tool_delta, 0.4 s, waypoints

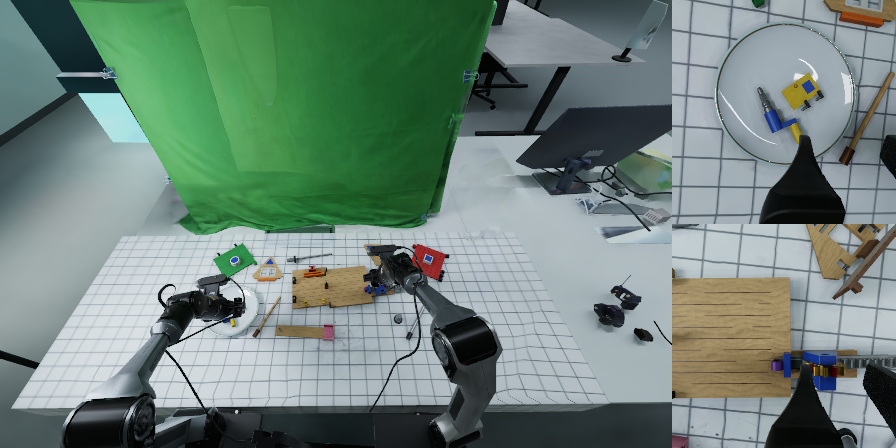R 143 811 457, -4 94 35, 99 0 11, 45. L -328 795 344, 10 94 33, 99 -13 8, 60. Camera 899, -1 76 65, 100 1 0

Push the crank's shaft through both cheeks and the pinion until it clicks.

R500500500500500500499 L502440530509485449501
